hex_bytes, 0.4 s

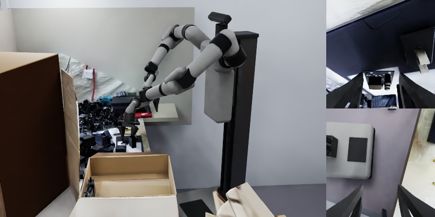R -58 734 1975, 23 86 -46, -91 3 -40, 45. L -184 811 1767, -10 93 -36, 96 1 -26, 46. Camera 831, 0 34 94, 100 0 0

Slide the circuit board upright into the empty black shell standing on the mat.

8008008008008008007E38057F77FE800800800B56
